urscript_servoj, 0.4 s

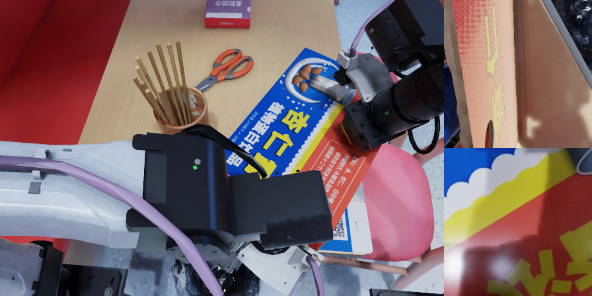R joints 30 77 61 -54 0 1, 256 -166 152, 30 17 -94, 48 -88 0, 0. L joints -81 90 70 -59 -15 42, 91 8 139, 27 -15 -95, -81 50 -31, 38. Camera -39 6 581, 50 8 -86, 8 -100 -5
servoj([0.5160, 1.3468, 1.0646, -0.9395, 0.0034, 0.0104]) # right
rq_move(255) # right
servoj([-1.4145, 1.5635, 1.2234, -1.0366, -0.2538, 0.7315]) # left
rq_move(153) # left

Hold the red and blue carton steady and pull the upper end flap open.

servoj([0.5165, 1.3560, 1.0690, -0.9507, 0.0031, 0.0102]) # right
servoj([-1.3948, 1.5817, 1.2593, -1.0767, -0.2112, 0.7457]) # left
rq_move(155) # left
